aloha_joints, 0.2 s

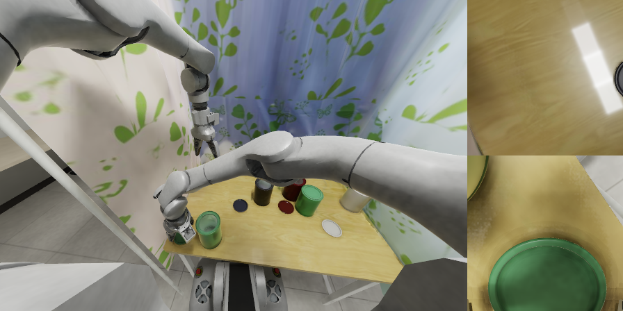R joints 6 23 -118 -63 -41 31 47, 199 270 31, 18 18 -97, -72 70 -1, 94. L joints -56 2 154 -59 -133 70 -22, 417 149 304, 0 0 -100, -50 -87 0, 119. Base. Camera -114 26 696, 81 -1 -58, -1 -100 0
[-0.970, 0.041, 2.684, -1.029, -2.314, 1.221, -0.390, 0.99, 0.109, 0.395, -2.061, -1.106, -0.708, 0.543, 0.819, 0.79, 0.000, 0.000, 0.000]

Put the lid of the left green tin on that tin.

[-0.970, 0.041, 2.684, -1.029, -2.314, 1.221, -0.390, 0.99, 0.107, 0.395, -2.059, -1.105, -0.708, 0.544, 0.819, 0.80, 0.000, 0.000, 0.000]
